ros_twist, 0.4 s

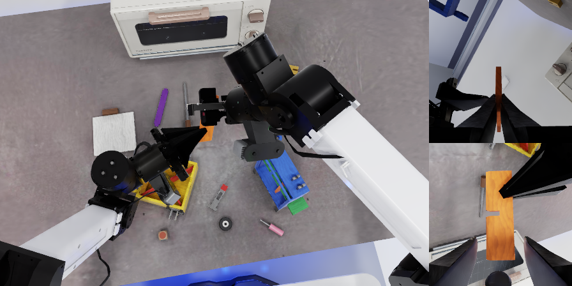R 417 -27 229, 40 42 -82, -13 91 40, 46. L 396 7 176, 43 -90 5, 79 35 -51, 4. Camera 153 10 764, 34 -4 -94, -14 -99 0

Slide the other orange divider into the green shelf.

right_twist: {linear: {x: -0.085, y: -0.066, z: 0.052}, angular: {x: 0.45, y: 0.27, z: -0.65}}
right_gripper: {position: 0.048}
left_twist: {linear: {x: -0.050, y: 0.039, z: -0.020}, angular: {x: -0.21, y: 0.71, z: 0.14}}
left_gripper: {position: 0.000}
